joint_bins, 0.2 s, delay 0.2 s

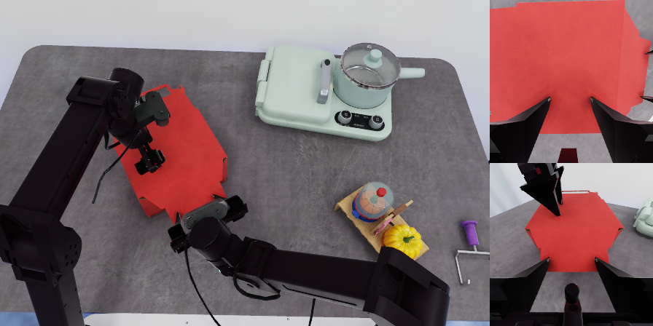R joints 63 103 57 13 30 18, 293 76 104, 76 41 -50, 47 -88 -1, 86. L joints -11 118 113 -77 10 50, 414 184 136, 11 -20 -97, -89 -46 0, 70. Camera 0 2 850, 48 -4 -88, -2 -100 3

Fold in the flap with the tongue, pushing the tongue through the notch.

128 128 128 128 128 128 250 128 128 128 129 129 128 204
